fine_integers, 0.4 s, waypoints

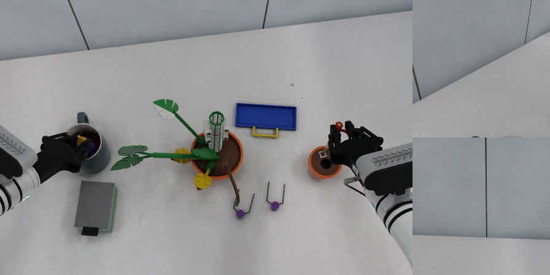R 405 -245 194, 85 13 -50, 14 -99 0, 21. L 474 221 91, 61 -55 -57, -67 -74 0, 19. Camera 102 23 1030, 35 -4 -94, -11 -99 0
40455,-24515,19396,-26553,-1898,-15251,2142,47434,22071,9137,23544,-9036,12393,1855

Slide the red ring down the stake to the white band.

41573,-24160,18924,-26514,-1990,-15232,2206,47450,22048,9159,23544,-9033,12391,0
